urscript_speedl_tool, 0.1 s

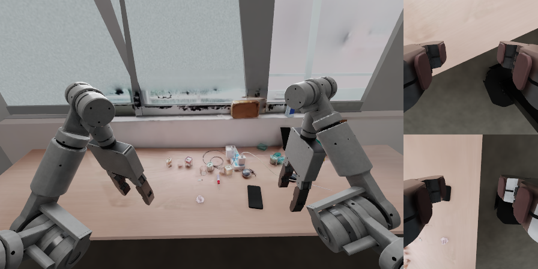R 350 620 525, 2 100 0, 0 0 -100, 101. L -253 606 515, 8 98 16, 91 -1 -42, 102. Base. Head 0 32. Camera 822, 0 53 85, 100 0 0

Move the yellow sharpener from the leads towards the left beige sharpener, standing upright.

speedl(in_tool([0.000, 0.000, 0.000, 0.00, 0.00, 0.00]), a=5) # right
rq_move(0) # right
speedl(in_tool([0.000, 0.000, 0.000, 0.00, 0.00, 0.00]), a=5) # left
rq_move(0) # left
set_base([0.054, -0.005, 0.00])
set_head([0.00, 0.00])
